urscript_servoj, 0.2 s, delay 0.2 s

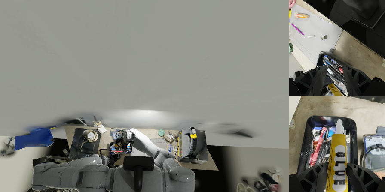R joints -63 -96 29 -55 -28 27 52, 294 174 63, -8 40 -91, 98 20 0, 32. L joints 85 -11 -15 -117 56 4 -10, 173 178 122, 28 -47 -84, -46 70 -54, 25. Camera -27 -20 1485, 50 1 -87, 4 -100 1
servoj([-1.1005, -1.6793, 0.5017, -0.9522, -0.4801, 0.4714, 0.9126]) # right
rq_move(152) # right
servoj([1.4838, -0.1951, -0.2567, -2.0348, 0.9765, 0.0642, -0.1662]) # left
rq_move(173) # left

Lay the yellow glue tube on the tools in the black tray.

servoj([-1.0962, -1.7209, 0.5035, -0.8748, -0.4839, 0.4522, 0.8748]) # right
rq_move(255) # right
servoj([1.4881, -0.1971, -0.2540, -2.0590, 0.9553, 0.0919, -0.2152]) # left
rq_move(172) # left
